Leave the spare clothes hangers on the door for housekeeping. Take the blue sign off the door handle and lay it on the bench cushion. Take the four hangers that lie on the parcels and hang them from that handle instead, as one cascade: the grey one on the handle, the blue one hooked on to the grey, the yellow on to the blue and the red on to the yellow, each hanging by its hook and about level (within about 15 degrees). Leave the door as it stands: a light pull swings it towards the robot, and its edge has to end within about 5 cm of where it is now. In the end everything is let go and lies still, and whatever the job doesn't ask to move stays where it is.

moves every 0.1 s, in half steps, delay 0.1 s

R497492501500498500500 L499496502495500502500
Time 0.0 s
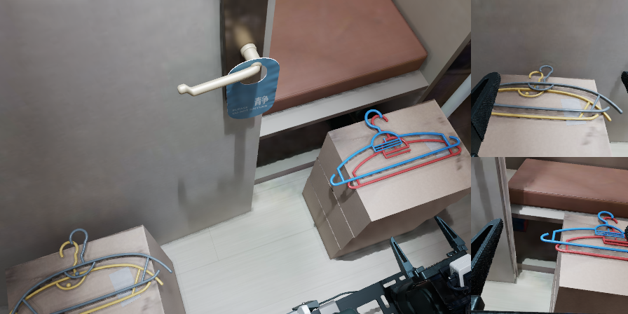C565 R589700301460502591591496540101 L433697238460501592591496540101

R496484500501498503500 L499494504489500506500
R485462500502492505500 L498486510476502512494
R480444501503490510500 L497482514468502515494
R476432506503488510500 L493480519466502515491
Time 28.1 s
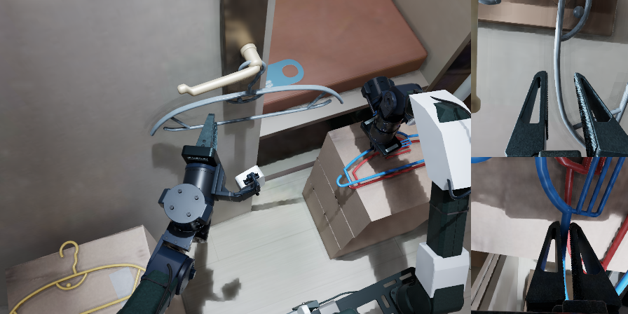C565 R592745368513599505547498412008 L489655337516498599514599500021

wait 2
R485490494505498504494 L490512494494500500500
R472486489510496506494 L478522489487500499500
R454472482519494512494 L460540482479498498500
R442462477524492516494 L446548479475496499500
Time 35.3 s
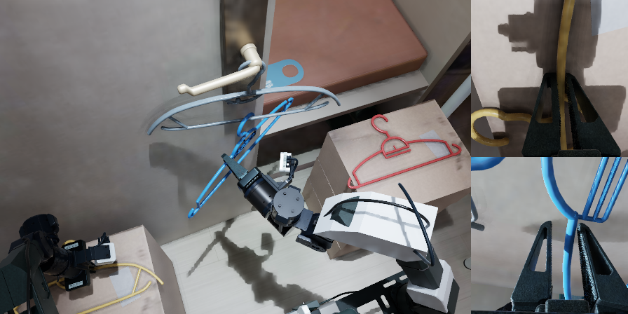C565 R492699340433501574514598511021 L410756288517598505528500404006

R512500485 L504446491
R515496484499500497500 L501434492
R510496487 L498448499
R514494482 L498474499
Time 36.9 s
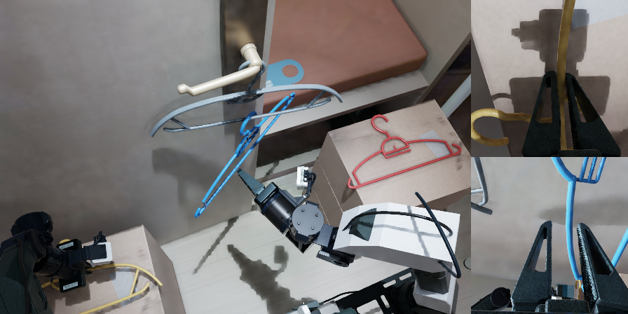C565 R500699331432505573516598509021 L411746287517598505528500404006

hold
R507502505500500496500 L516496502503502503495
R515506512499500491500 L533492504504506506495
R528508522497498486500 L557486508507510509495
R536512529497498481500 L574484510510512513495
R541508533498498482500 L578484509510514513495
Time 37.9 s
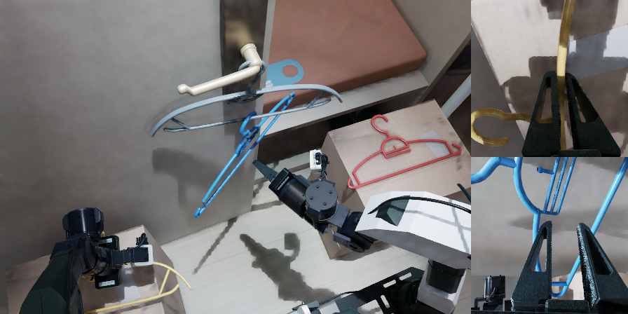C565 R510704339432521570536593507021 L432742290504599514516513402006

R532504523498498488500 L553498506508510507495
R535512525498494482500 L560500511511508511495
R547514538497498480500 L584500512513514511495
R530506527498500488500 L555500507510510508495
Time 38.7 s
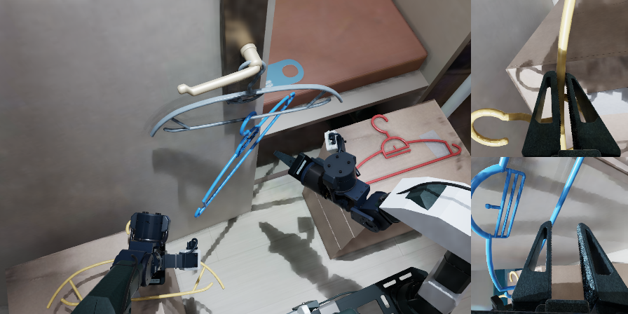C565 R524710348435541564557582506021 L455741295492595530500530405006

R533506524498498488500 L551510512509508504495
R537514526498496482500 L558514517512506507495
R551518535497498480500 L581518519516512509495
R531508525498498488500 L554514511509508506495
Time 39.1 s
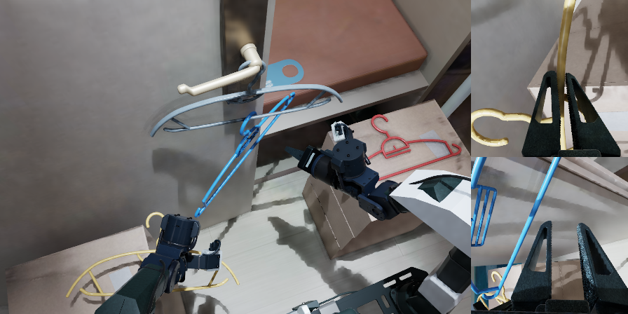C565 R530713352438547562564576506021 L464742298490592537495537407006

R533508526497498490500 L551516512509506504495
R539516526496494483500 L558516523516506504495
R553522534495496481500 L578518527517512505495
R533512524498498488500 L552514516511508504495
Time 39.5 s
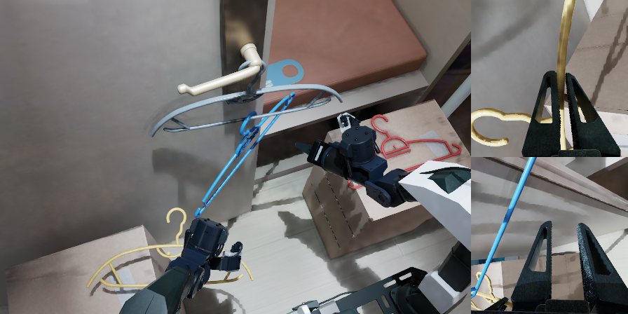C565 R538716357441556558573568508021 L477745302489588547488546412006

R534512522496498488500 L550514520513506501495
R542522523494494483500 L557514529519504501495
R553524534495496481500 L574516536521508502495
R535516525496500490500 L551516518512506503495
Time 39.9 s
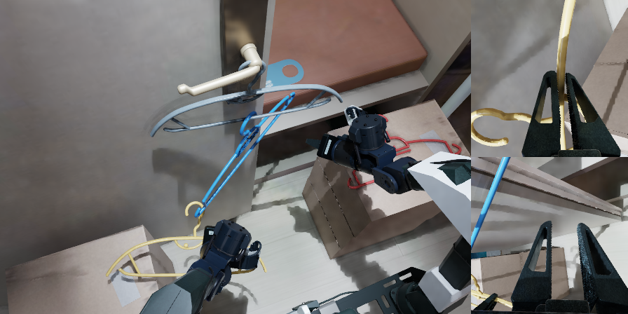C565 R546719361446563555579560509021 L487746307489581557484555418006

R534516522496498490500 L549514524513504499495
R542522523494494483500 L556514533520504499495
R555526530493494480500 L572514541524508499495
R537516521496498490500 L549516522513506499495
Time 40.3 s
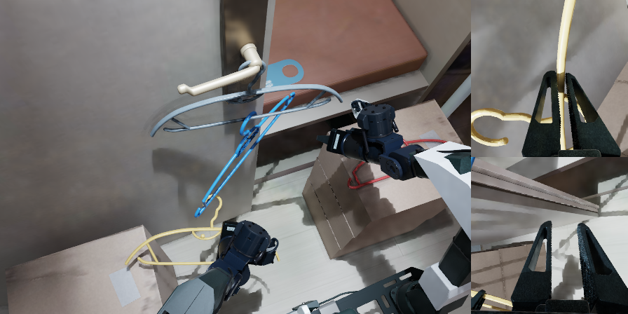C565 R554722365451570551585551511021 L496748314491574567482565426006

R539518522496498490500 L545514527516504498495
R547522523493492484500 L554508538522504498495
R557526529492494482500 L568508544526506495495
R563528531491494479500 L567510544526506495495
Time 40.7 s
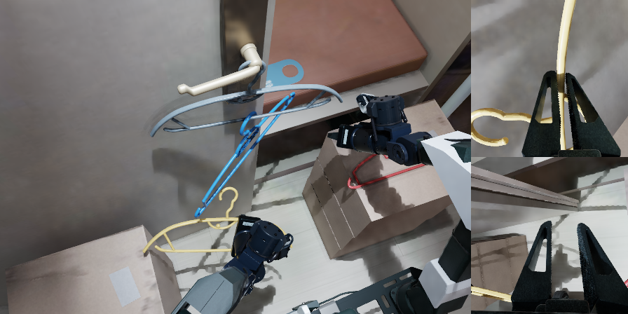C565 R562726369456576547589543513021 L506748321494564577481575436006

R565528530491494479500 L563506549527504496495
R558524527491496484500 L552504542526502495495
R561526526492494482500 L550500541526502493495
R566528528491492479500 L546494546528502494495
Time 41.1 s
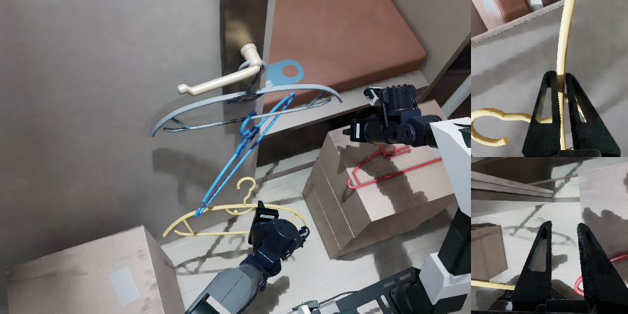C565 R573730373464584541593531517021 L515748330497549587482585451006

R561524526492494482500 L540494540524500493495
R561524524492494482500 L535488537524498493495
R568524523490492481500 L533480541529498492495
R562522523491494484500 L530480538527500491495
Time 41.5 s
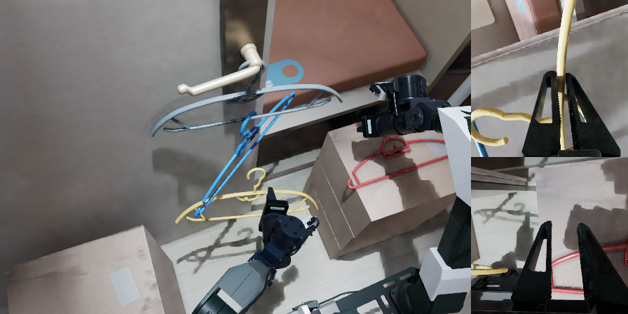C565 R585734378474590535596519522021 L522743339498532595487594468006

R564524523491494484500 L523478535524498493495
R562522518490492481500 L515474532524494493495
R562520518491494484500 L513468531524494493495
R536514512495496491500 L510482517515498495495
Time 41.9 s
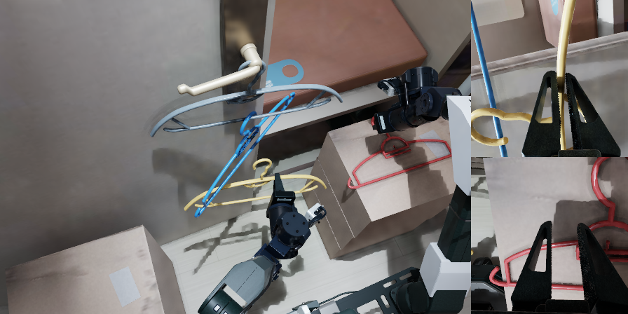C565 R596737381483594529596509527021 L525737346496516599491598484006

R531512508496496494500 L504486512511498494495
R530510505495494491500 L499484513510496496495
R533510509495496491500 L499480514512496496495
R527510508496498494500 L499482513510498496495
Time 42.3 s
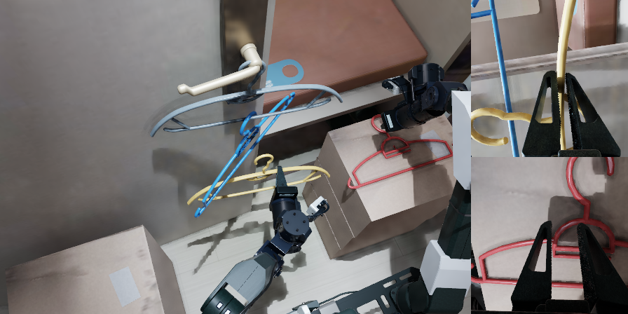C565 R601738382487595527595505529021 L526734348495510599494599489006

R522508504496498494500 L500488511508498497495
R520508504496498494500 L499492508508498497495
R519506506 L500490506508496497495
R520506504497498497500 L500492506507496498495
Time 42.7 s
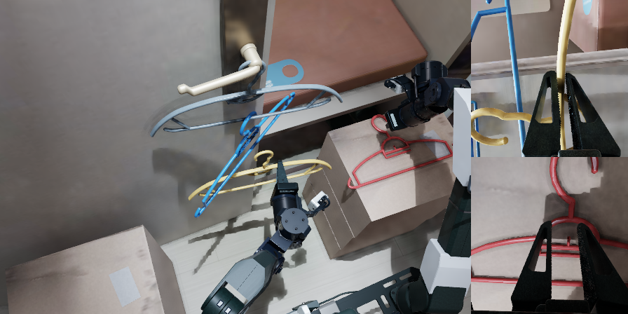C565 R605739384490596525595502531021 L526731350494505600496600495006

R518506503498496495500 L502492507507498498495
R512506503 L500496504
R506504500
R504502500
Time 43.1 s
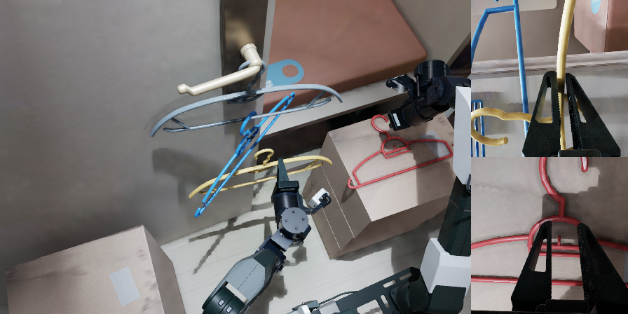C565 R607740384491597524595500532021 L526730351493502600496600498006

R504502500
R504502500
R504502500
hold
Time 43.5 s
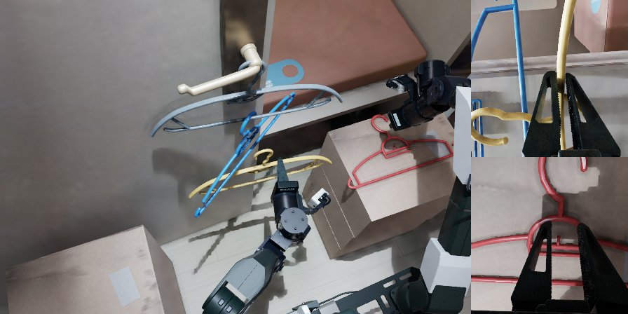C565 R607740384492597524595500532021 L526730351493501600496600498006

hold
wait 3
R500508500494500498500 L482500512501500498495
R500514500491500496500 L462502526
R497534501483500495500 L454504529
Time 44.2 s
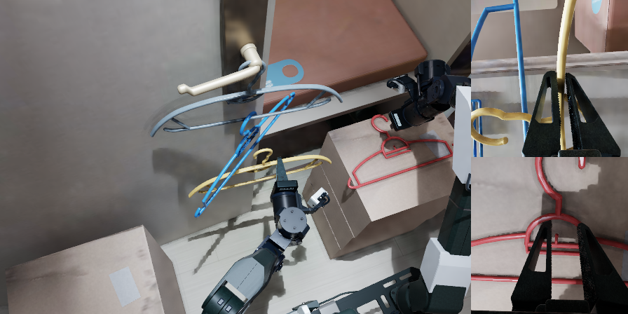C565 R608741384493598521595500532021 L523730353493501600497600499006

R494548500475500492500 L457504526
R491560501470500490500 L482514512
R489564500469500492500 L497526503
R493560502474500494500 L503538497
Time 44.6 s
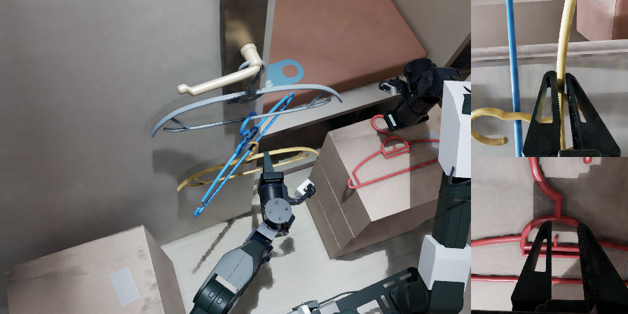C565 R608748383499600506595499532021 L517731357491500600497600499006

R495554502479498494500 L503542497
R496534500488500497500 L503538497
R493520502 L503532499
R494508498498500499480 L503520499501502498516
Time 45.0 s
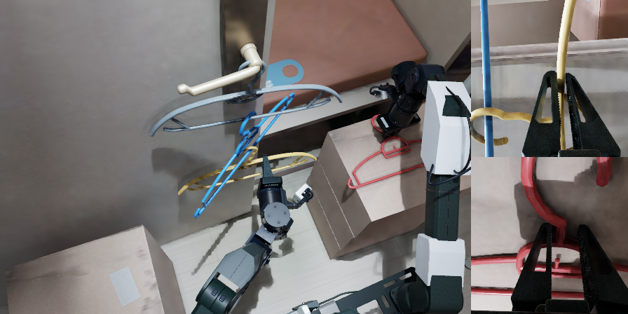C565 R608756384502600494595500532021 L517738356492501600497600499006

R496504500500500500480 L503508499501502498516
R494504500500500500491 L503500499501502498512
R494504500500500500495
R494502498499500502495
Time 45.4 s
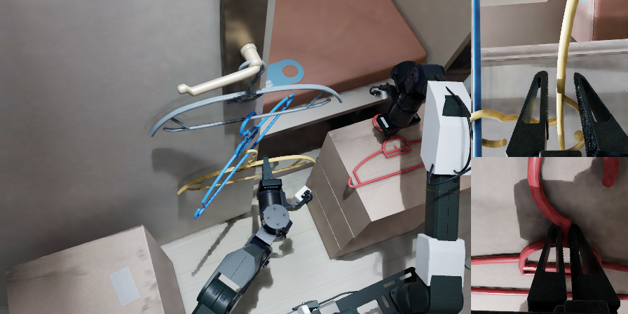C565 R608756384502600494595500532006 L517740356492501600497600499020

R494502498499500502495
R496502499
R501476486 L504500491
R507454473 L503500482
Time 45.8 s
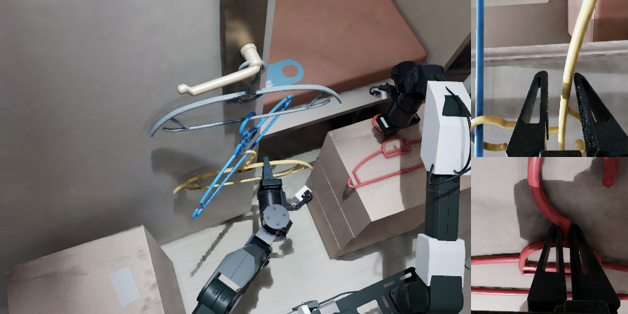C565 R608756383502600494595500532006 L517739356493500600498600499020

R510440470 L502500479
R511438483 L506500481
R509460493 L508500475
R506482496 L506500468
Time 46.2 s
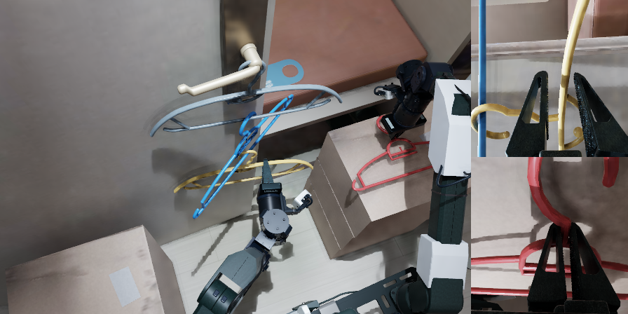C565 R608747379502600494595500532006 L517739353492500600498600499020

R504492500 L507502466
R504494500 L507502473
R504494501 L504500478
R504494501 L503500482
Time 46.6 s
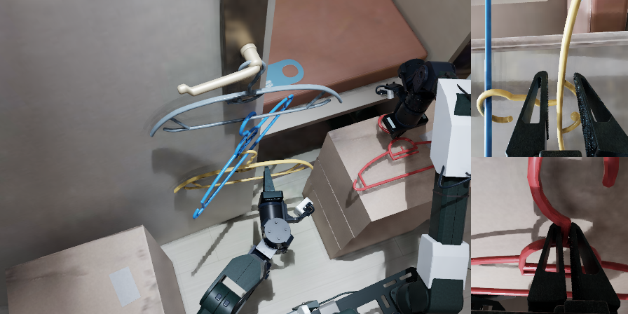C565 R609747378502600494595500533006 L518739348493501600498600499020

R504496501 L505500483
L506500481
L506500481
L505500487
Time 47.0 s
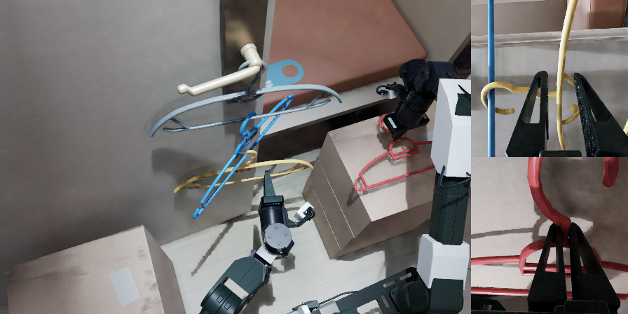C565 R609747378502600493595500532006 L518739345493500600498600499020

L502500494
hold
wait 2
R483498493501496498495 L497498492496498500500
R465498484501494496495 L490494487492498499500
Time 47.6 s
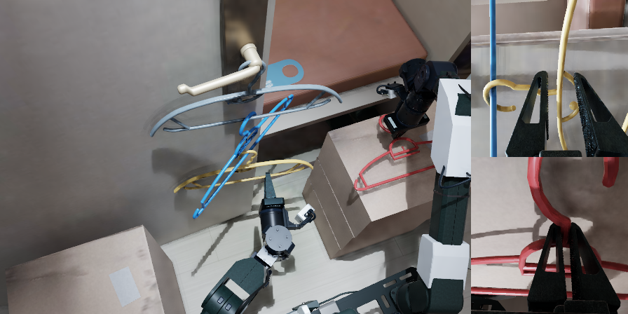C565 R609747378502600494595500533006 L518739344492501600498600499020

R442494477503488493495 L485486477487500499507
R429490472505486493495 L479482472486500499507
R423486472507484494495 L476480469486498499500
R450488480506490496495 L485484479489500500500
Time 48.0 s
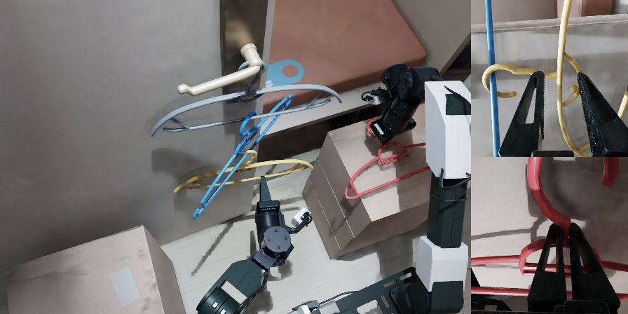C565 R599747374505600495592497539006 L515737340491509599500600491027

R450488480508490497495 L482486474489500500506
R446490474512490496495 L476488463486500499506
R428488465512484496495 L473486455483502500500
R448488475510488497495 L484484470487502499500
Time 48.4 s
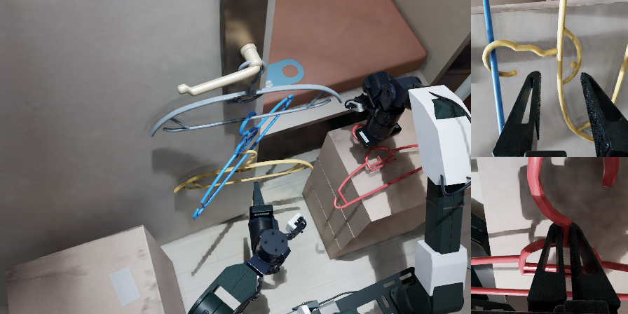C565 R587745369508600502588492546006 L509735333491519598501598481032

R451486478513490499495 L482484469490502498506
R446488474517490500495 L479488461486502499506
R429484463517486500495 L472490452483504500500
R448486473513488501495 L483486467490504498500
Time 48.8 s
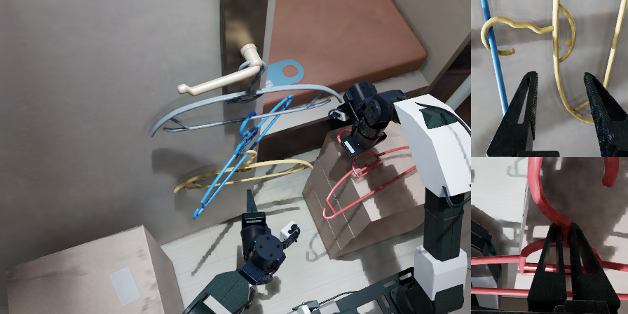C565 R576744364507599511585488551006 L505733326493528596502596473038

R450486474514488501495 L480488468490502498505
R445488470518490503495 L474492462486502497505
R430486459520486504495 L466490454486502499500
R451488472516490504495 L478486470492502499500
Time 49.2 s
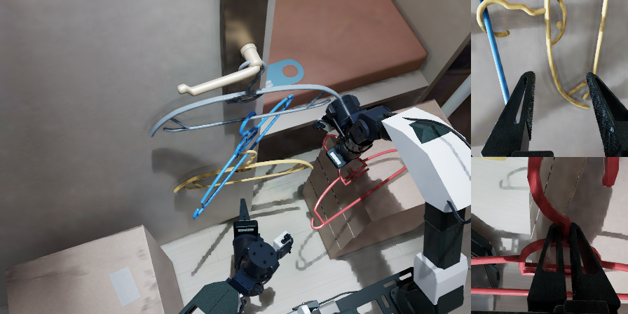C565 R566742358504597522581484556006 L501731319495535594504594465042

R451488472516490504495 L474490473490502498506
R445488470519490506495 L468494466486502497506
R431488457523486507495 L459492458486502497500
R452490470517490505495 L472490472493502497500
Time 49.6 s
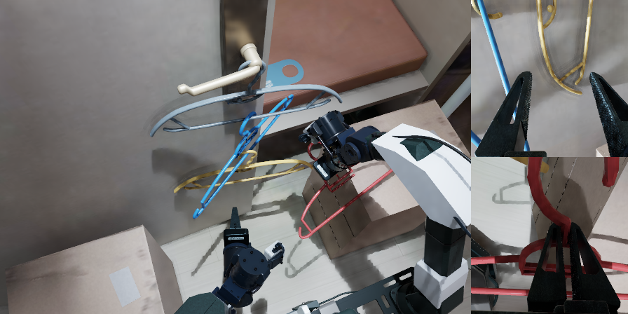C565 R557740354500595532579480559006 L497729314498541591505591459047

R452492468515490506495 L470492473491500496505
R444492467520492510495 L466496467489502496505
R432494456522488511495 L455492461486502497500
R452494468515490506495 L467492474492500499500
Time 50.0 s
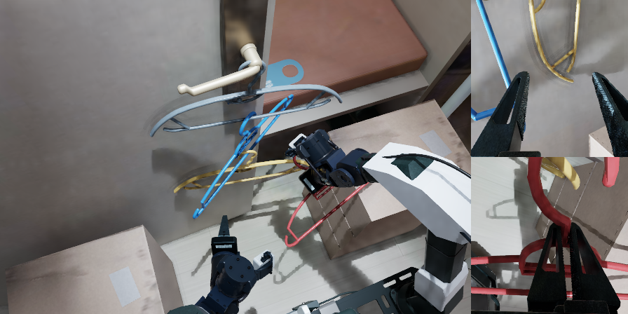C565 R546739348493590543576477561006 L492728308501547588507588453052

R452498468514490508495 L467492476493500497506
R442500468519492512495 L462494470489502496506
R430502455520488514495 L452494464487500495500
R454502469513490510495 L468490477493498497500
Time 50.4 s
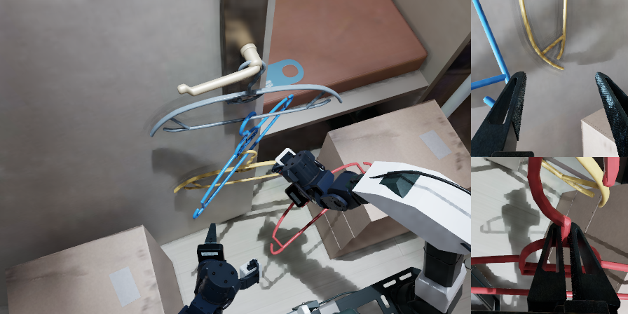C565 R536738342485584552574475562006 L486727302503553585508585447057

R456510470513490511495 L466492478493498497500
R445516472516492515495 L457494472491500496500
R432524460517488517495 L444494467489498496500
R436538466514486519495 L443492471490498494500
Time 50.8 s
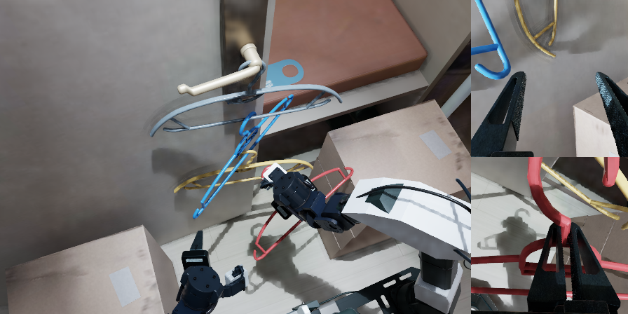C565 R525739337473575560573476564006 L479726297505557582511581442057

R441550475511488522495 L442490473491496494500
R450554480507490520495 L444490473491496494500
R461566491503488519495 L446492474491496496500
R467574502500488522495 L442492477493494497500
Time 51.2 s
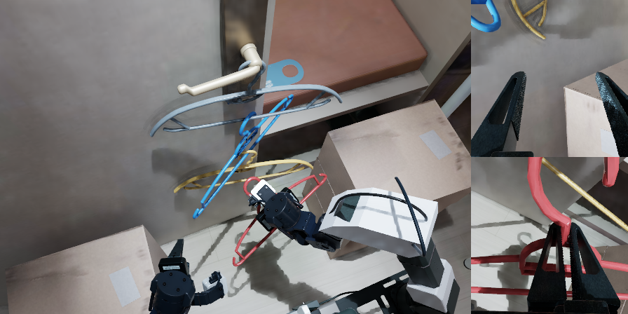C565 R513745334456564563571482568006 L469724292507562578515577437057

R477578510499490519495 L445492480493494495500
R493560508499494508495 L462494487497494497500
R500550511498496506495 L468496489498494499500
R497538514498496510495 L472498489496496499500
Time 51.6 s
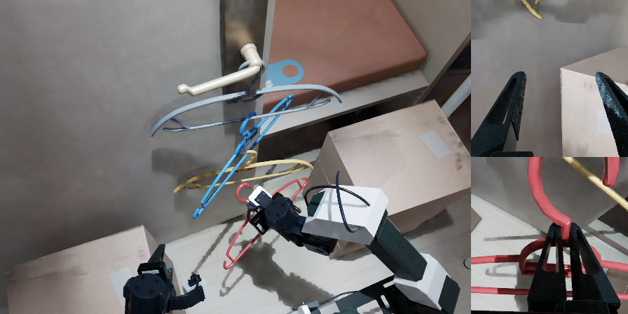C565 R508757335445559559567490573006 L460722289506564576520574436057

R499536519498496510495 L472498489494496498500
R501538513498496506495 L477496493
R502530512499498504495 L481498494
R499522508499498504495 L484496498500498500500
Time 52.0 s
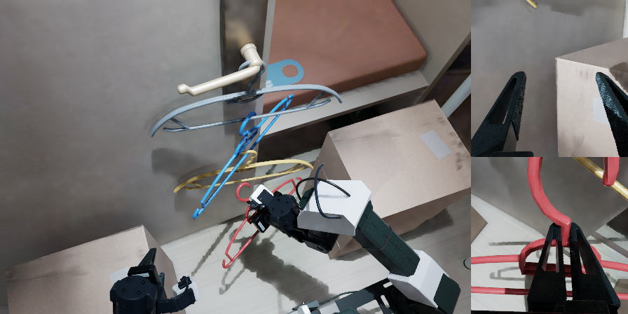C565 R507763337440557556565495575006 L456722287505566575521572434057

R497516507500498506495 L486498497498496499500
R496512509500498506495 L489500496
R496512509 L489498496
R497514507500498504495 L488498497498498499500
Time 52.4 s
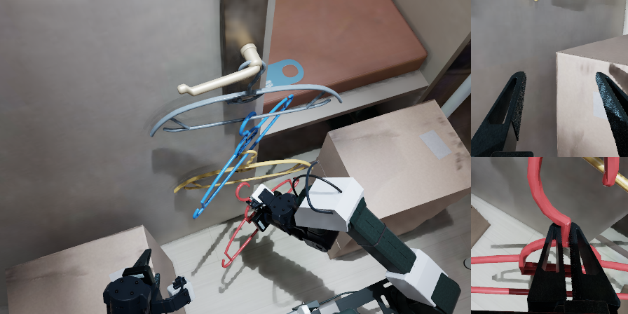C565 R507767339437555555564497576006 L453722286505566575523572434057

R496508505 L490500498
R500506504 L494500500
R499500502
R497496501
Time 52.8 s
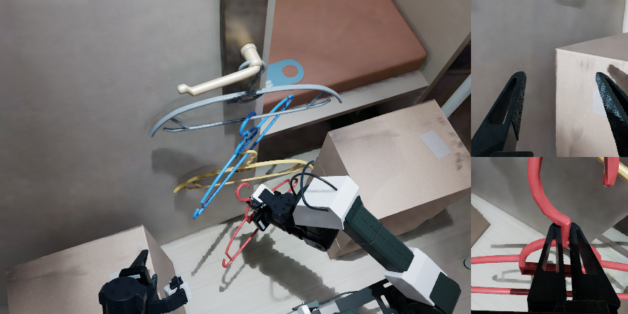C565 R507769339436555554564498577006 L452722286504567574524571434057

R497494501
R497494501
hold
hold
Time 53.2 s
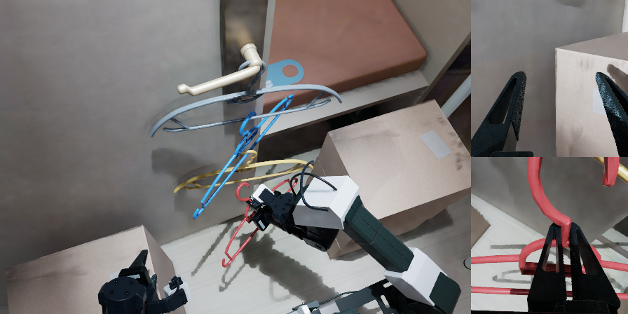C565 R507768339436554554564498577006 L452722286504567574523571434057

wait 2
R493500529506502502495
R487500559511502504495
R492502553507504505495
R498510538
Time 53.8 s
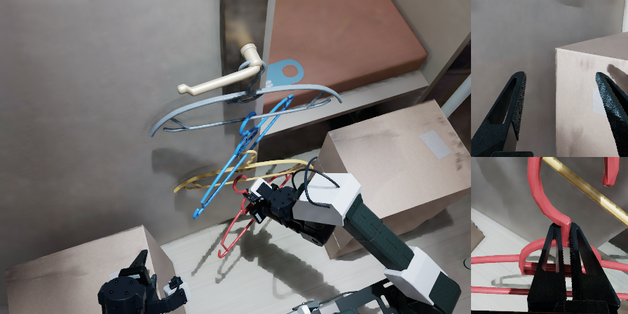C565 R504766346434549557564496577006 L452722286504567574523571434057

R497510529
R505524519
R517540505
R519550490
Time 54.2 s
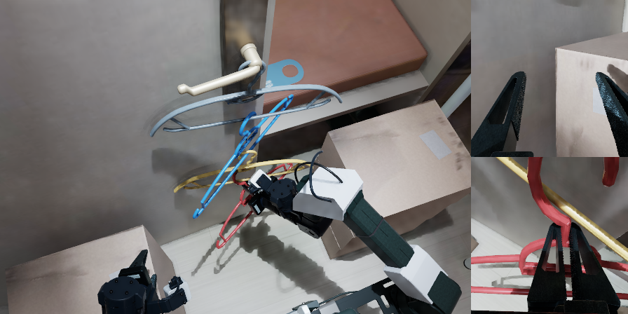C565 R504768351434548558565497576006 L452722286504567574523571434057

R518548488
R513530490499500497519
R509516495499500497519
R503506497499500497514
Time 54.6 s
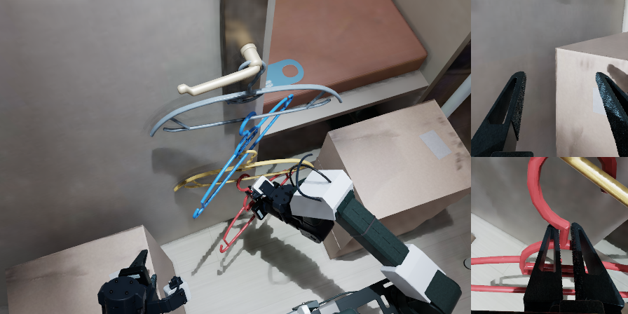C565 R506774349435549558565497576022 L452722286504567574523571434057

R503506499
R503504499
R503504499
R503504499
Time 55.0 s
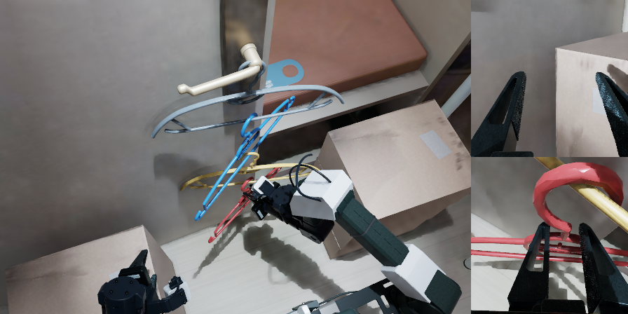C565 R506774349435549558565496576023 L452722286504567574523571434057

R508500490497500497506
R514494482496500494506
R526484463493500491518
R529476454491500490515
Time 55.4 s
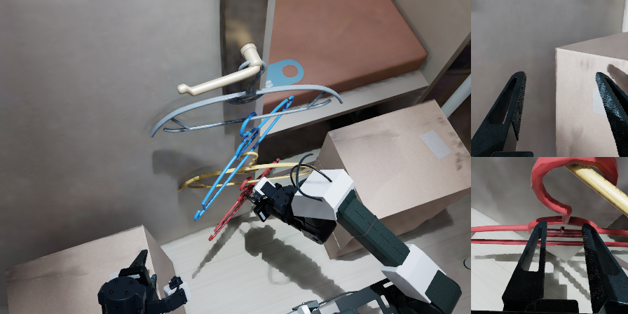C565 R510774346437553557565496576035 L452722286504567574523571434057

R526476456492498493509
R522478466493500495518
R520484471493500495517
R514486475496500494510
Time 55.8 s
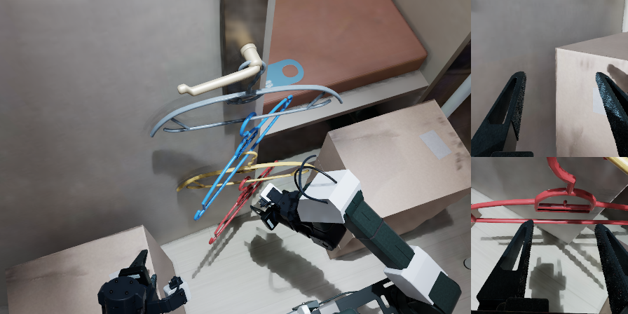C565 R514771339439559553564496577058 L452722286504567574523571434057

R510488480495500496500
R509490482
R509492484497500497500
R508494486
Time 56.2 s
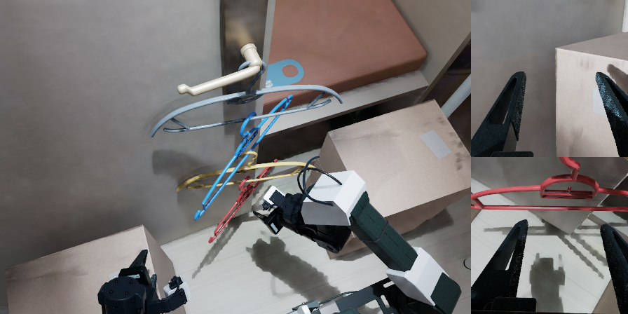C565 R517769336441562552564496577060 L452722286504567574523571434057

R505492487496500499500
R510494487
R506496490
R502498494
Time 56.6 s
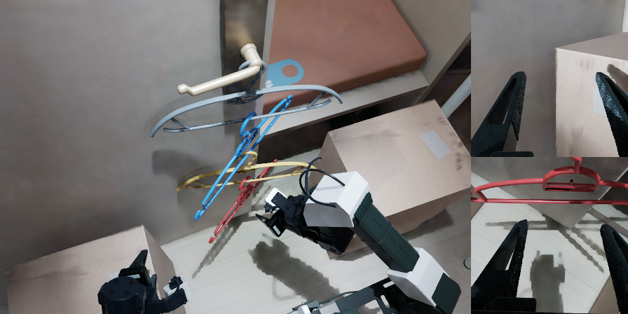C565 R518768334442563551564497577060 L452722286504567574523571434057

R499496497
hold
hold
hold
